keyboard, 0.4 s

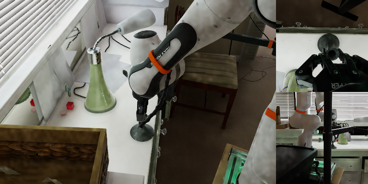R 17 689 713, 0 100 0, -14 0 -99, 42. Camera 766, 0 62 78, 100 0 0

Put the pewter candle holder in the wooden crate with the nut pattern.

> a8 r43 x41
